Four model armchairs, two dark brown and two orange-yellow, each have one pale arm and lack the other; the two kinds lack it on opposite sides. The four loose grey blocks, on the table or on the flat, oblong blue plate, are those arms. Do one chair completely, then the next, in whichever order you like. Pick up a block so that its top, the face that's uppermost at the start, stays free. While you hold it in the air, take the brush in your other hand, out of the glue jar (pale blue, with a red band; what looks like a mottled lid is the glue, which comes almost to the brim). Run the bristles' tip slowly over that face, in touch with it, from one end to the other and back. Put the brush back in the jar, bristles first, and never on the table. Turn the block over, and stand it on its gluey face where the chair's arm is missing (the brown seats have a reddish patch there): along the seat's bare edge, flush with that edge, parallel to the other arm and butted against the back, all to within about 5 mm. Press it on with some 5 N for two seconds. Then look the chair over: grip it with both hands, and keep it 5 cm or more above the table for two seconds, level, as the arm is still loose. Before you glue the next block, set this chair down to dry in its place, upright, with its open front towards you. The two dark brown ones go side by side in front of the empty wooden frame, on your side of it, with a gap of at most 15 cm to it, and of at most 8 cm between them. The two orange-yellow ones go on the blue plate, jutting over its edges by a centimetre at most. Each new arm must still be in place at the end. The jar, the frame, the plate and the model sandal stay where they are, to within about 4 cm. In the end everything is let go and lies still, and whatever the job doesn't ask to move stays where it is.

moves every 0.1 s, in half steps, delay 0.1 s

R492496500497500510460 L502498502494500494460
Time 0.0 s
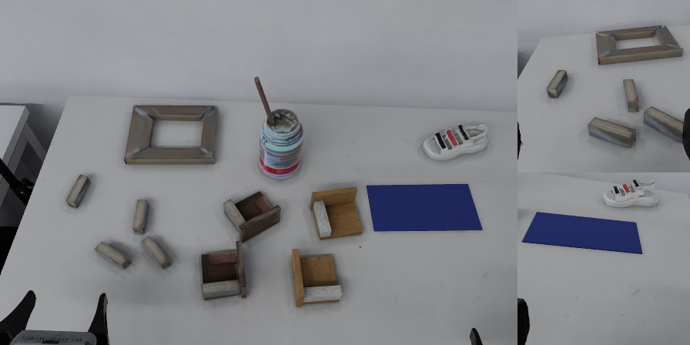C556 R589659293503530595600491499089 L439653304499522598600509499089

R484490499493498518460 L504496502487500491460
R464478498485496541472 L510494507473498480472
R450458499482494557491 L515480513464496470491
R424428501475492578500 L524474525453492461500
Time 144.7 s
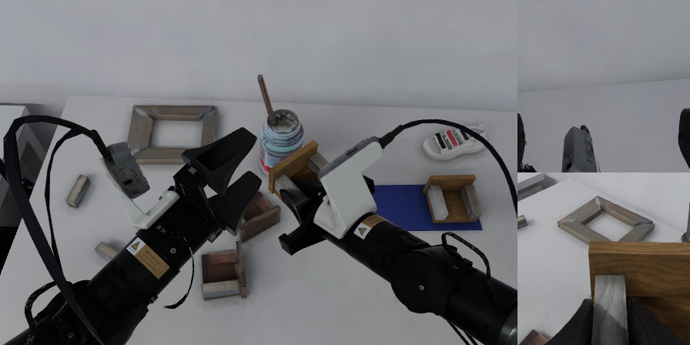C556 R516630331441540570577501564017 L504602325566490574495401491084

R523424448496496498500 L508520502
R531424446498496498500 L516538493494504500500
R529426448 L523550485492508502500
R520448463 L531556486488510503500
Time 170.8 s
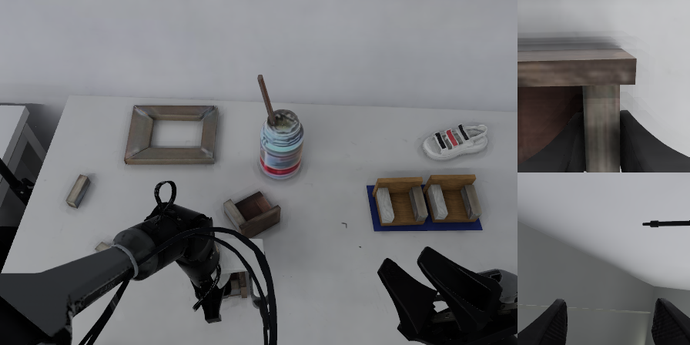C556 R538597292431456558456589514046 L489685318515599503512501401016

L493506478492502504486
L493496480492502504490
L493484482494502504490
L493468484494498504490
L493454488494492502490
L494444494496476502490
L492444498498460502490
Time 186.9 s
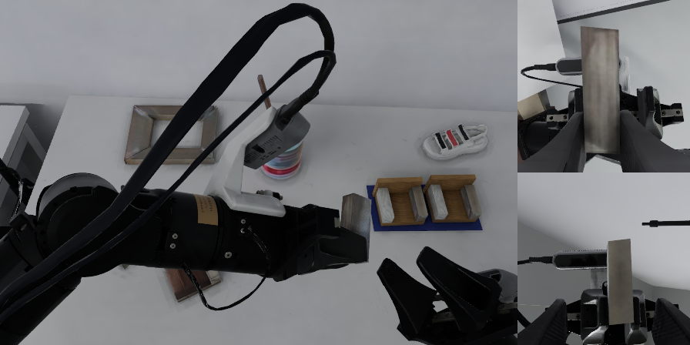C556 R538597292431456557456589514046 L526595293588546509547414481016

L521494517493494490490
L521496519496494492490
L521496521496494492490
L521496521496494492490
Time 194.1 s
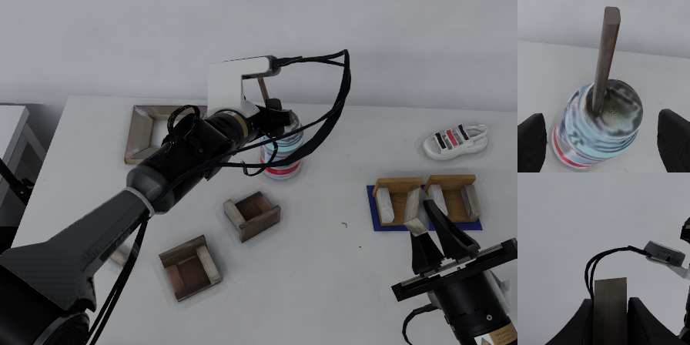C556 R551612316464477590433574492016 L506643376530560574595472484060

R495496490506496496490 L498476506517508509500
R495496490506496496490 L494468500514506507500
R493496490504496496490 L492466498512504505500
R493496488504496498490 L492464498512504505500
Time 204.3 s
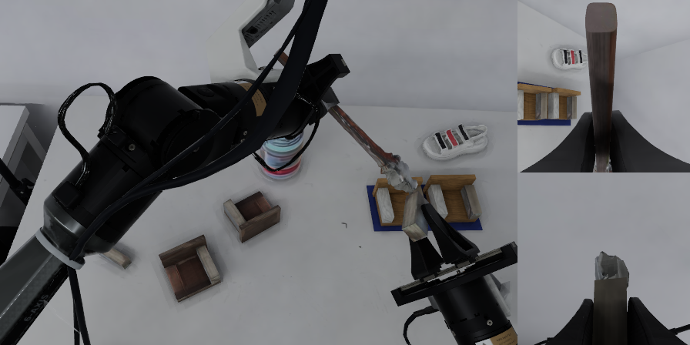C556 R550612314462476589434575492016 L524594338562552559564424500007

L502508466492502504494
L500508460492504504494
L497506454492504502494
L497504450492504502494
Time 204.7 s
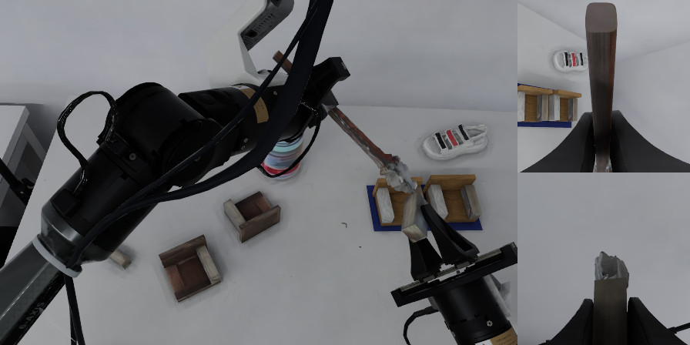C556 R550612314461476589434575492016 L524594338561551561565424500007

R504500506 L499504446490506505494
R506502508 L499502444490506505494
R508502507 L498504442490506505494
R508504507 L498504440488506503494
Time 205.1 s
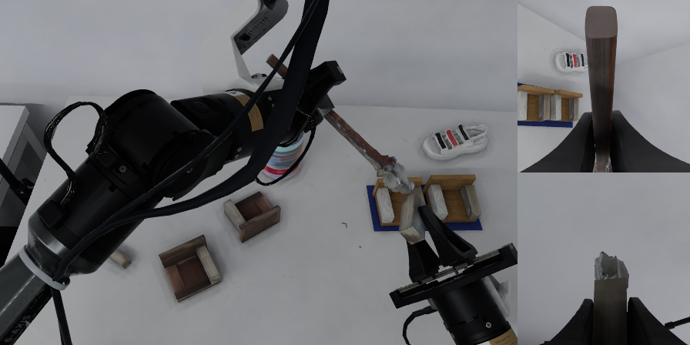C556 R549611314460475588435576492016 L522592335560551562565424500007

R509506509 L496506440488506503494
R509506509 L496506442488506503494
R511506509496504502490 L496506440488506505494
R511506509496504502490 L499506444490506505494
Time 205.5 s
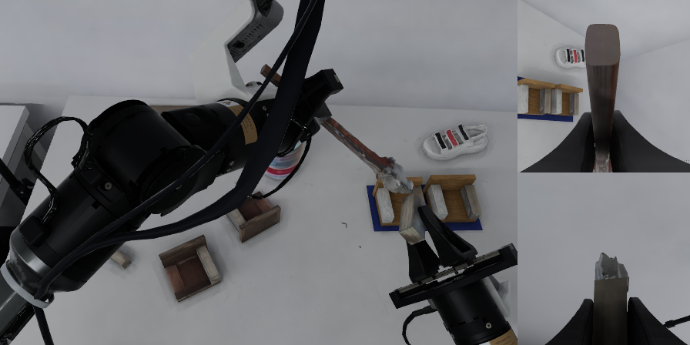C556 R549611313459474588435576493016 L521591331560551561565424500007

R511508511496504502490 L499506448490506505494
R513510511494506502490 L506508462490506503494
R513510513494506502490 L510510473490506501494
R513510513494506502490 L513512483490506501494
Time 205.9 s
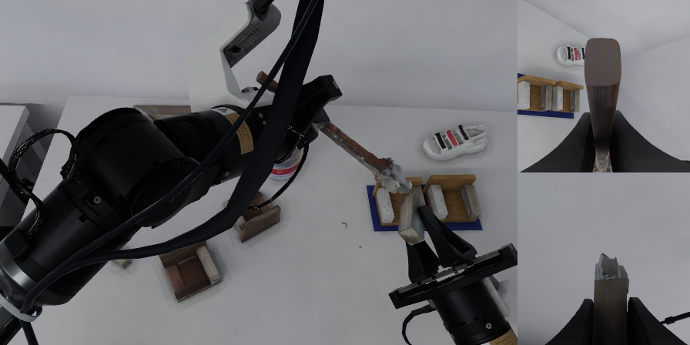C556 R549611313459473587435576493016 L520590329560551562565424500007

R513510513494506502490 L515512489492506500494
R513510511494506502490 L516514497492506500494
R511510511494506502490 L518514503494506500494
R511510511494506502490 L518516507494506500494
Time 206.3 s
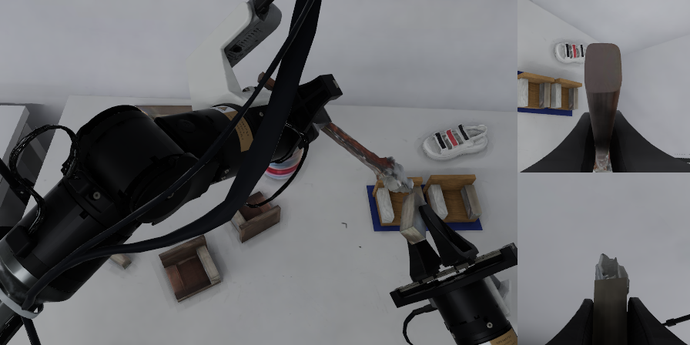C556 R549611313460473588435575493016 L521591329561552560565424500007

R509510509494504502490 L521516511494504500494
R506510508 L519516513494504500494
R504508508 L519518517
R502508506 L515516521
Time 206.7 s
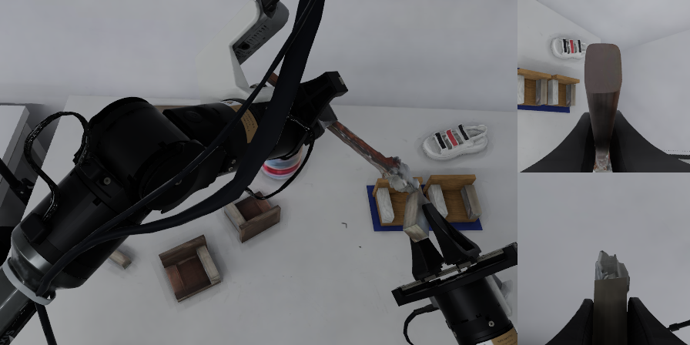C556 R550611314461474588434575494016 L523592331563553557564423500007

R500510506 L512514525
R500508506 L510510529
R500508504 L508508532
R500508504 L506506532
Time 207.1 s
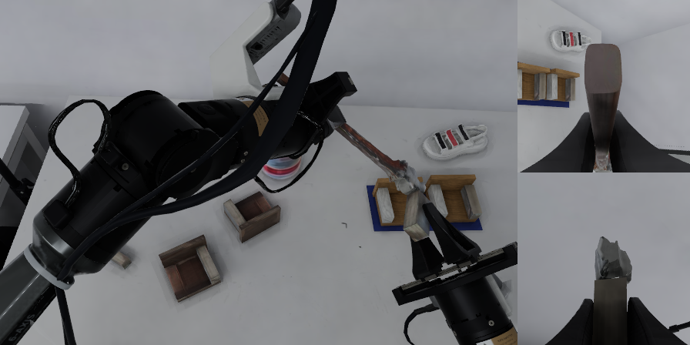C556 R550611314462474589434575494016 L526594332564554555564423501007

R500508504 L506504532504496500494
R500508504 L504502530
R500508504 L504502528
R500508504 L488492531
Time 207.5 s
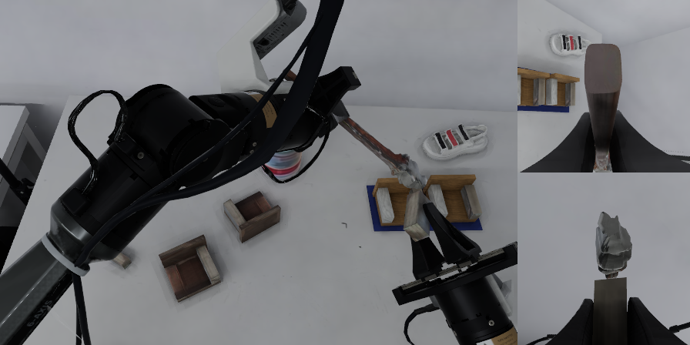C556 R551611314462474589434575494016 L527596336563554556564423501007

R500508504 L474482532502498502494
R500508504 L462472530
R500508504 L456472527502498504494
R500506504 L469482518
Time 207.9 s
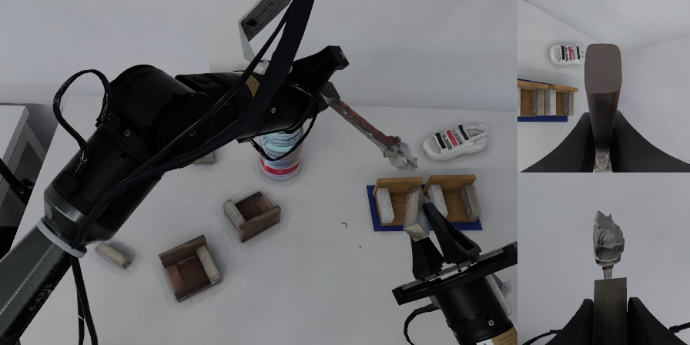C556 R550611314462474589434575493016 L524592340563552557564423500007

R500504502 L483494511
L492504506
L496506506
L498506504
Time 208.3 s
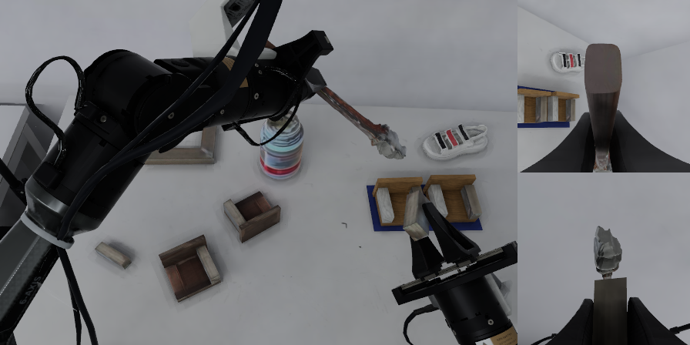C556 R551612315462475589434575493016 L521590341563552558564423500007

L498506504
L496506504
L496506506
L496506506
L496506504
L498506504
L498506504
L498506504
L496506506
L496506506
L496506504
L496506504
L496506504
L496506504
L496506504
L498506504
L498504504
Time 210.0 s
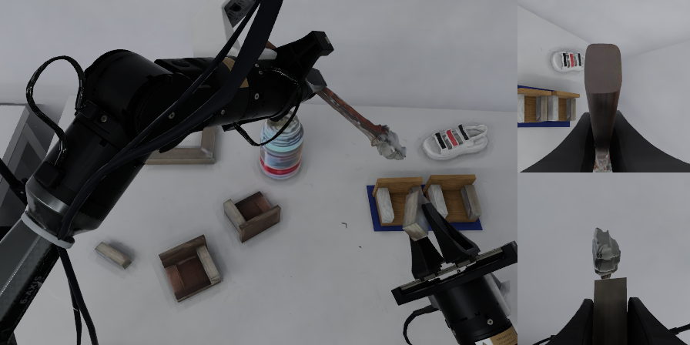C556 R551612315462475589434575492016 L521590341563552557564423500007

L498504504
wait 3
L498500492
L499500480
L500500460
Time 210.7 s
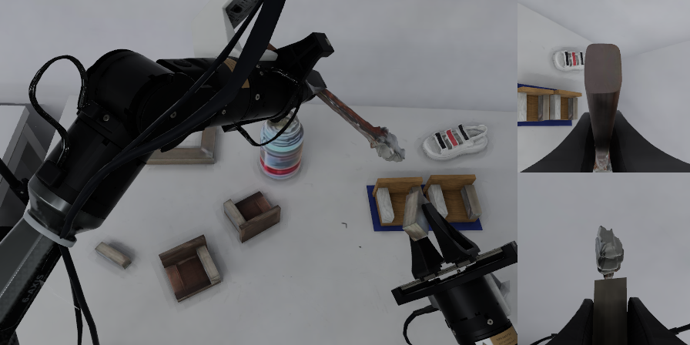C556 R551612315462475589434575492016 L521591341562553557565424500007

L498500442
L499496444500496498494
L497492454
L500496468
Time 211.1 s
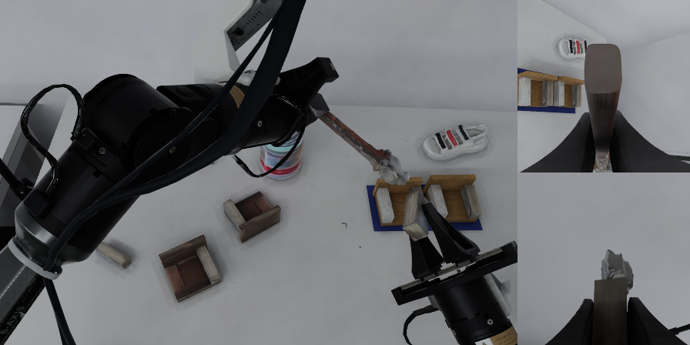C556 R551612315462475589434575492016 L521592333562555557565424502007

L504502474502498500494
L507506478500500500494
L509508477
L505508476498502502494
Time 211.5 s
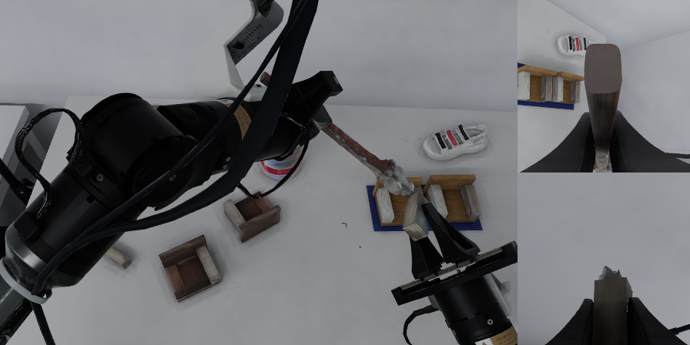C556 R551612315462475589434575492016 L521592330561554558565424502007

L502510472
L500508468
L498508466494502502494
L498506466494502504494
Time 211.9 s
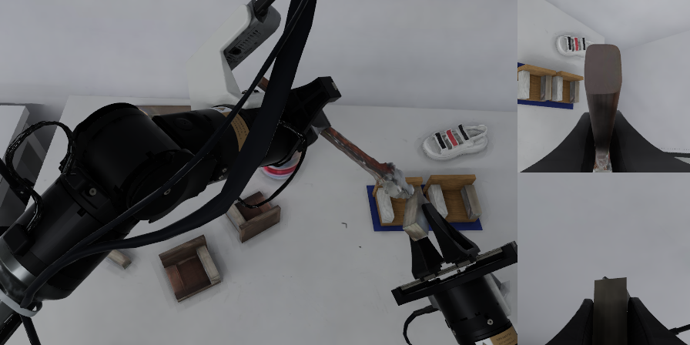C556 R551612315462475589434574492016 L520591327561553558565424502007

L498508464494502504494
L498508464496502504494
L498506464
L498508466496502504494
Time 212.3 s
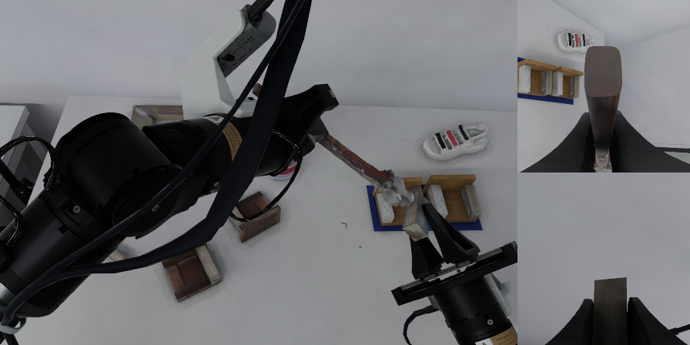C556 R551612315462475589434575492016 L519589324561554558565424502007

L498510466494502504494
L496510468494500504494
L496512468494500504494
L498512472496502506494
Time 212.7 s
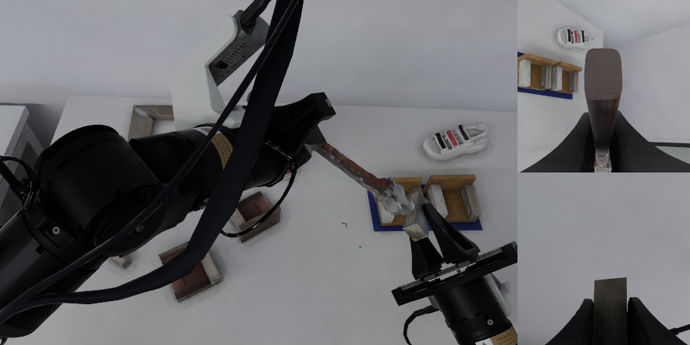C556 R551612315462475589434575492016 L518588319561554558565424502007

L498514474496502506494
L505518488496502504494
L512520499
L515522509
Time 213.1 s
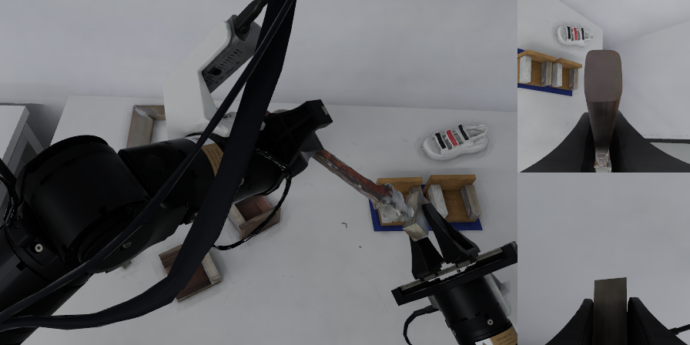C556 R551612315462475589434575492016 L517587317561553558565424502007

L517522515
L517522521498502502494
L520522527
L522522531
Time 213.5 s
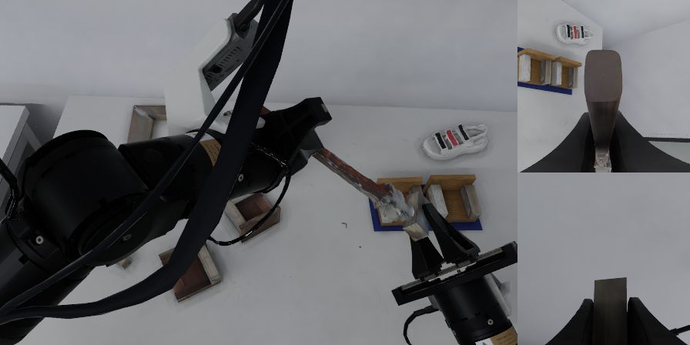C556 R551612315462476589434574492016 L518587318562554557564423502007

L522524531
L522524531
L520524531
L520522531
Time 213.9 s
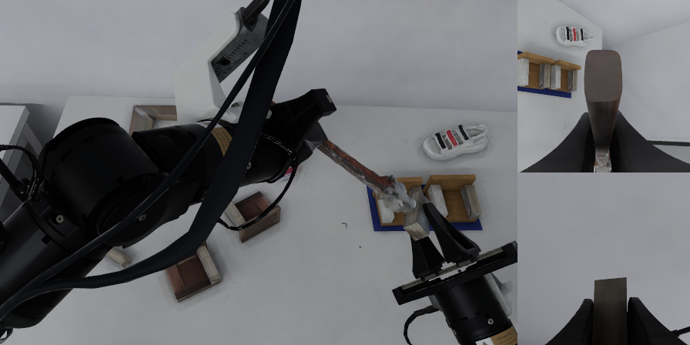C556 R551612315463476590434574492016 L519589322562554557564423502007

L520522531
L520520531
L520520531502500502494
L520520529
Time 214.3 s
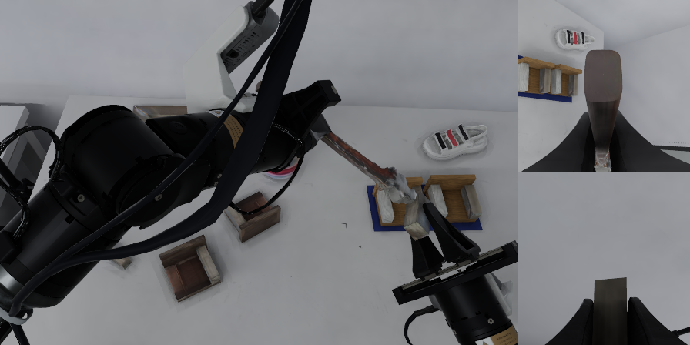C556 R551612315463476590434575492016 L521590326562554557565424502007

L518518529
L516518525
L515518523
L501508524
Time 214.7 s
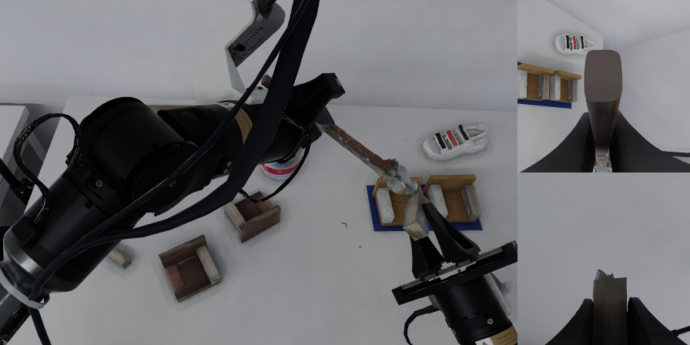C556 R551612315462476589434575492016 L522591330562554557564424502007

L488498527
L476488528
L468480526
R502504502 L477484515
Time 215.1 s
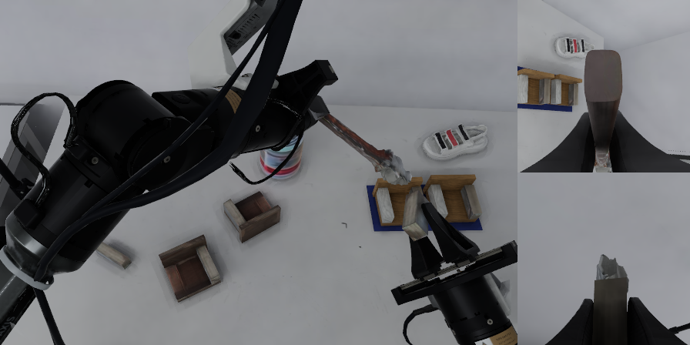C556 R550612315462475589434575493016 L520590333562554557564424502007

R502504502 L490494507
R502504502 L498504504
R502504502 L502506504
R502504502 L502506504
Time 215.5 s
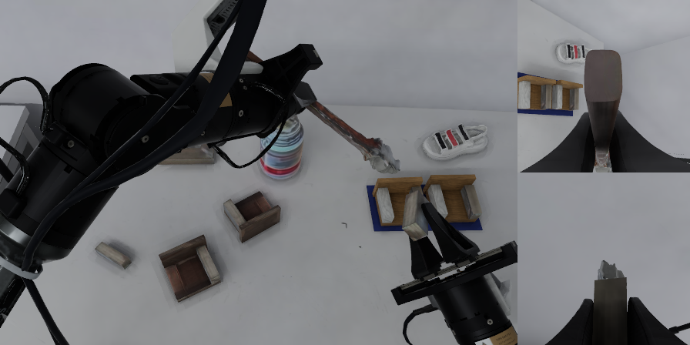C556 R550612315462475589434574493016 L517588334562554557565424501007

R502504502 L502506502
R502504502 L502504502
R502504502 L502504502
R502504502 L502504502
R502504502 L504504502
R502504502 L504504502
R502504502 L502504502
R502504502
R502504502
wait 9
R498506494498500498490 L499502514506498506494
R497510490498498496490 L498504530513498509494
R471508488497492488490 L494514559523498523494
R447506487497484480490 L491522583532500534494
R405502490498474468490 L487532607541500548494
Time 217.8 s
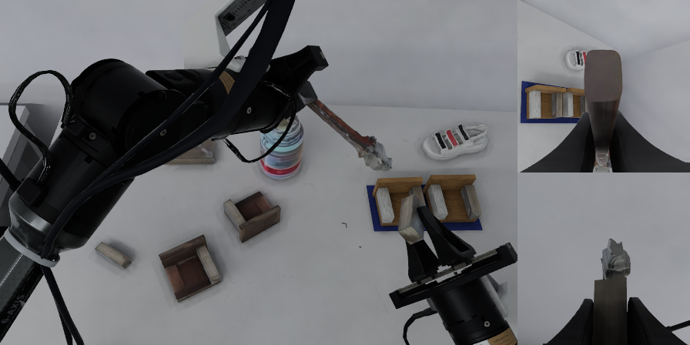C556 R547614314457479588438578488016 L518592341557556560572431496007

R373498492499468458490 L480538623548502559494
R343504492503460446490 L474542632550504567494
R329510489506456438490 L470544632550506569494
R326522481510452433490 L469538618544506565494
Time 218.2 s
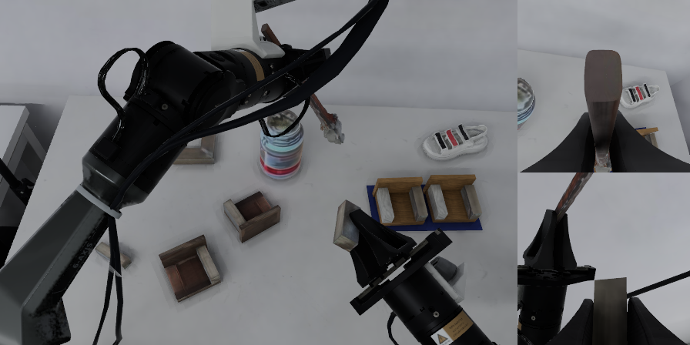C556 R527615313439492579459589478016 L516602359542558569589457482007

R330530474514452429490 L468532604540508562494
R340540468518452427490 L473516574531506548494
R350544465522450427490 L477500552524504535494
R368556466525452424490 L482482525517502519494
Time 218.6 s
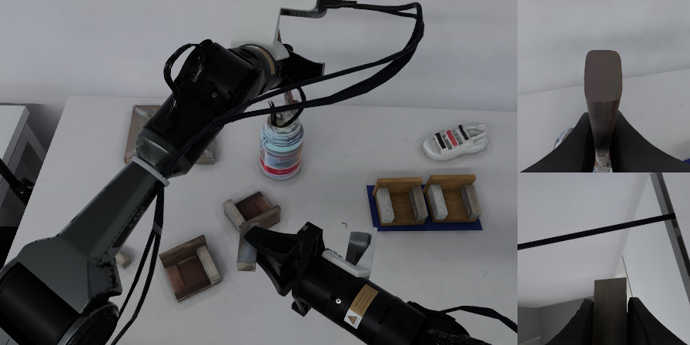C556 R496626309420523556513597478016 L513614376527559576596492472007

R382564467529452424490 L485466511514500507494
R402570474533462422490 L484460501514500503494
R445534483521472451490 L484458499512500501494
R455532487521470451490 L484460499512498501494
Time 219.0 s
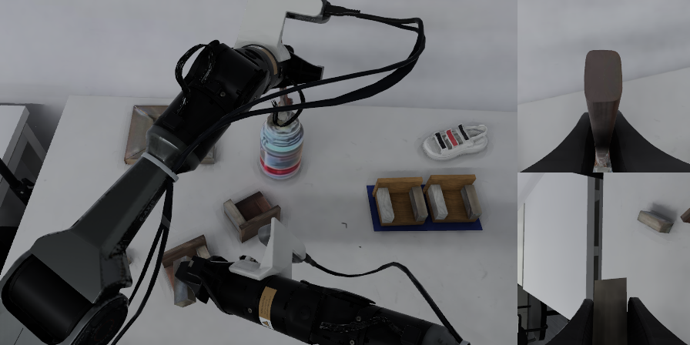C556 R479642306424549543554584498016 L513615378526559576595496470007

R459542492522466443490 L484460497510498501494
R453558493530460428490 L486460497510498499494
R466566500535464422490 L486462497510498499494
R479562509539466419490 L484464495510498499494
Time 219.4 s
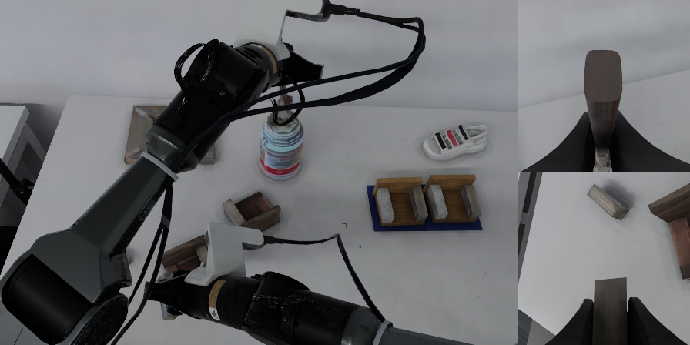C556 R471660307443574537582552523016 L513614378526558577595496470007

R493544518539472425490 L484464495510498499494
R503528522536478434490 L486464497510498499494
R513502519529486450490 L484466495510498501494
R517484517522492465490 L484466495508498502494
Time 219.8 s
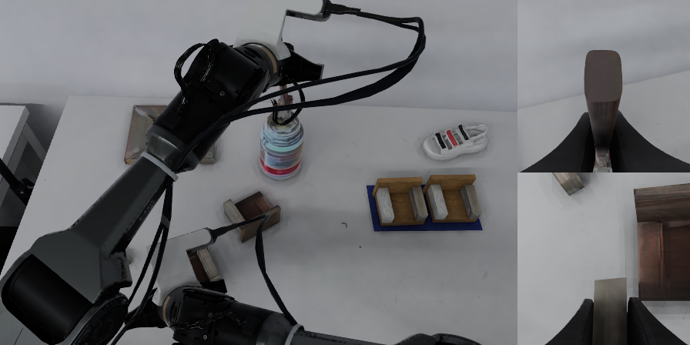C556 R469675310466584543590515542016 L513614378527558577595496470007

R517462509515498483490 L484466495508498502494
R514448501510500493490 L484466495508498500494
R514440497506502500490 L484466495508498500494
R514438495 L484466495508498502494
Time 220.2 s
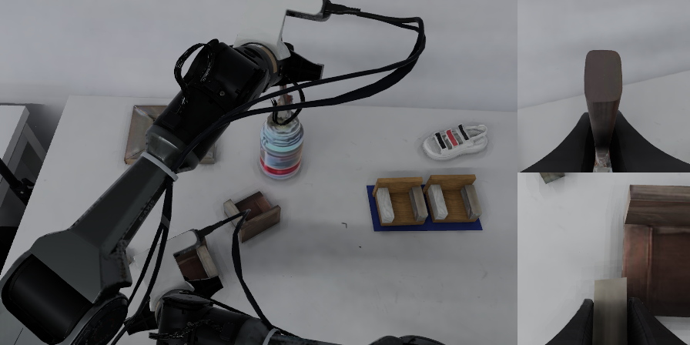C556 R469679312474585546589502546016 L513614378527558577595496470007

R514438495 L486466495508498502494
R514438495 L486466495510498499494
R514438495 L486466495508498500494
R514438495 L486466495508498500494
R514438495 L486466495508498502494
R510442495 L486466495508498502494
R506452498 L486466495508498500494
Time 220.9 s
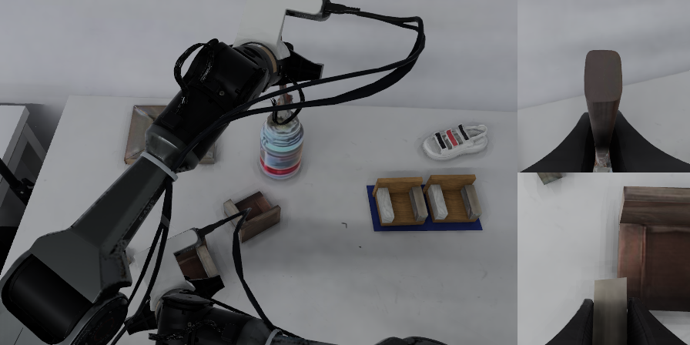C556 R470676311475585547589501545016 L513614378527558577595496470007

R504472500 L484468493508498502494
R504486500 L484468493508498502494
R502488500 L486468493508498502494
R502490500 L486468493508498502494
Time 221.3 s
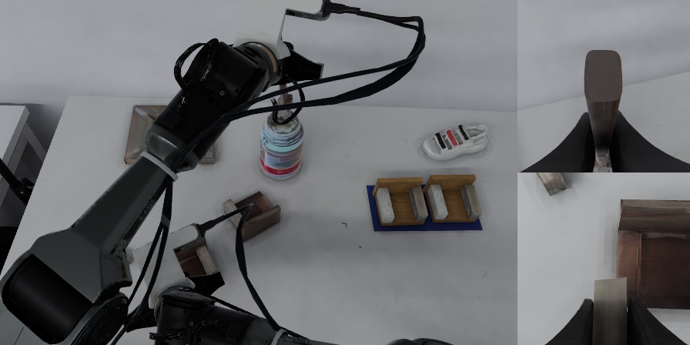C556 R470673311475584548589501545016 L513614379527558577595496470007

R502488500 L486468493508498500494
R502490500 L484468495508498502494
R502490500 L484468495508498502494
R502490500 L484468493508498502494
R502488500 L484468493508498502494
R502490500 L484468495508498502494
R502490500 L486468493508498502494
R502490500 L484468493508498502494
R502490500 L486468493508498502494
R502490500 L486468495508498502494
R502492500 L486468493508498500494
L484468495508498502494
L484468493508498502494
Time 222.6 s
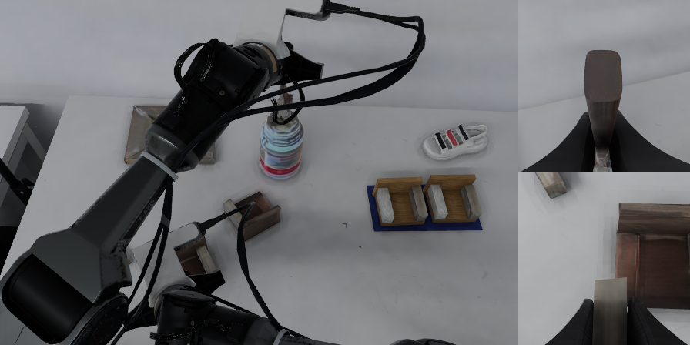C556 R470671311474584548589502545016 L513614379527558577595496470007

L486468493508498502494
L486468493508498502494
R500506504 L482474493510498499494
R498510508 L480480493510496499494
R499516514502500500490 L482500497510498501494
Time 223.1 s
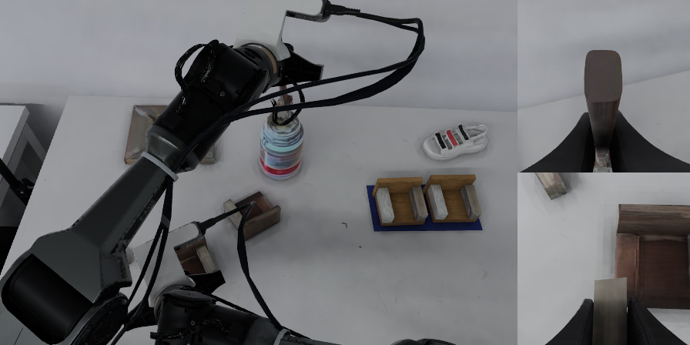C556 R470671311474584548589501545016 L513616379526558577595496470007

R499522520 L482512501512498499494
R500528526502502502490 L490528505512498499494
R500534530 L495540510512498499494
R500536530 L497540508512500499494
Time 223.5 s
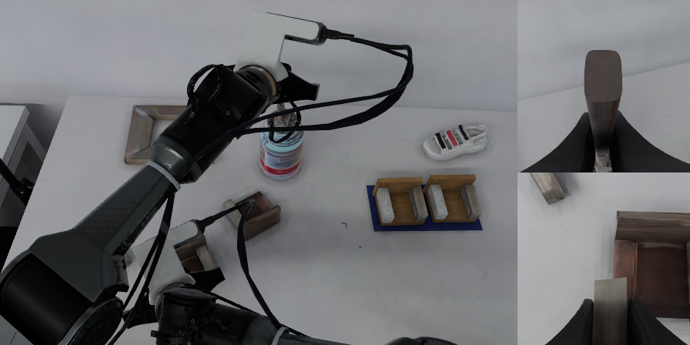C556 R470673314474583550589500546016 L512627380525558577596497471007

R502538528500504502490 L498538508510500499494
R500534526 L500540504508500500494
R499530524 L498542502508500500494
R501528518 L496540498508500500494
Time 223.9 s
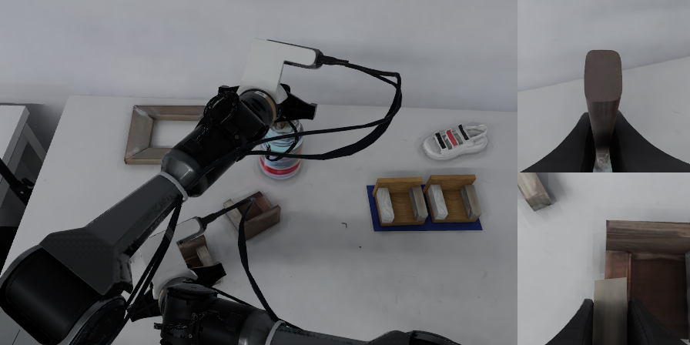C556 R470676317474582550589500546016 L513637381525557578596497471007

R501524514500504502490 L496538498506502502494
R501518510 L496522496506502502494
R502516508 L494510496506502502494
R502514504 L494492496506500500494
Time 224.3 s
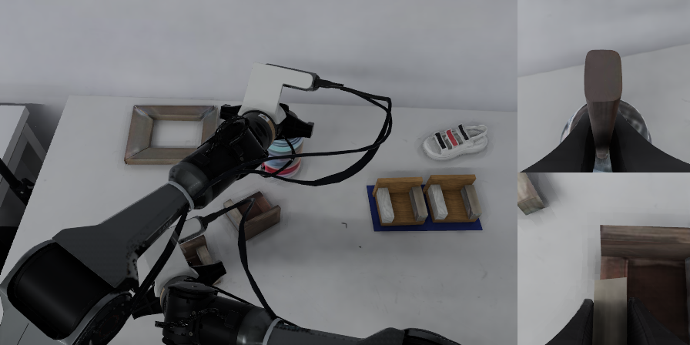C556 R470678318474582551589500545016 L513647381525557578596497471007

R502514504 L494480496506500502494
R502514504 L492476495506500502540
R500514504 L492476495506500502540
R500512504 L490476495506500502540
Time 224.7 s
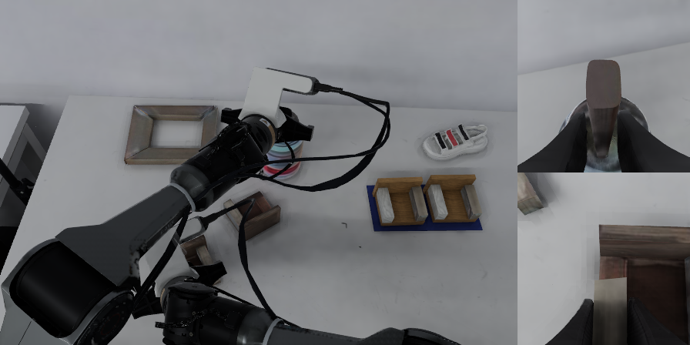C556 R470678318474582551589500545016 L513648382526557578596497471026

R500512504 L490476495504500502524
R500512504 L490478493504500504510
R500512504 L490478493
R500512504 L490478493
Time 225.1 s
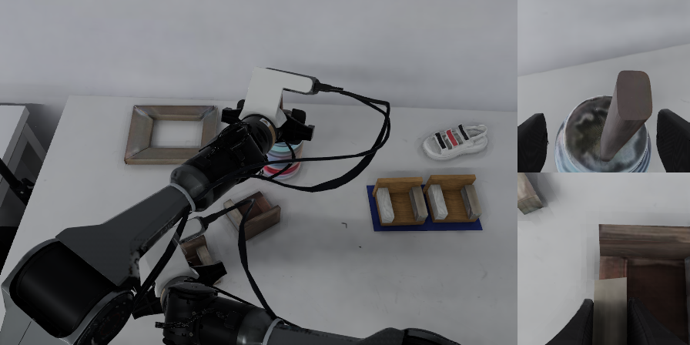C556 R470679318474582551589500545016 L513648382526556578595496471059

R500510504 L490478493
R502506504 L490476493
R502502504 L488478495
L488476495
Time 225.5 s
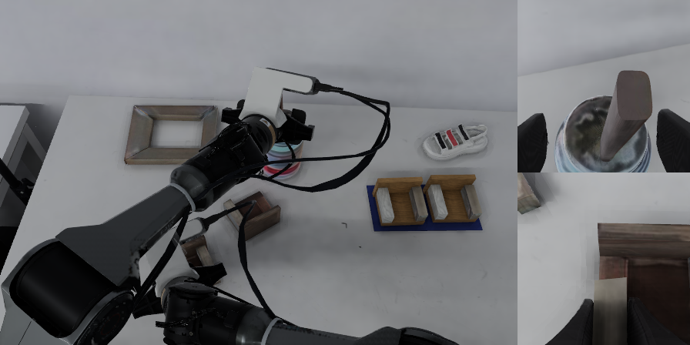C556 R470680318474582551590501544016 L513648382526556578595496471059

L483472485
L481466477504498504500
L471454460504498504500
L467440446504496504500
L458418434506496504500
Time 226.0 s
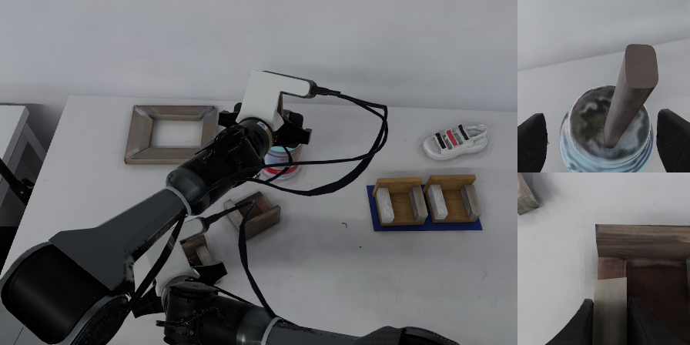C556 R470680319474582551590501544016 L511646378526557578596497471059

L452406429508496503500
L440402442510492501500
L433404454510490499500
L436428476510488495500
